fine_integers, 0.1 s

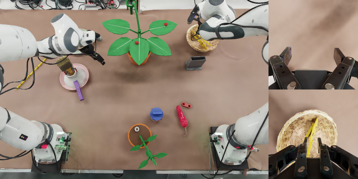R 690 -419 133, 29 -17 -94, 82 -47 34, 24. L 433 241 155, -8 -37 -92, -60 -72 34, 78. Camera -84 17 1053, 35 1 -94, 0 -100 -1
69006,-41927,13305,24506,14238,2447,2390,43271,24140,15539,26019,-8971,666,7812

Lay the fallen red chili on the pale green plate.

68996,-41918,13306,24505,14236,2448,2342,38703,22533,16722,26434,-8141,1055,7776
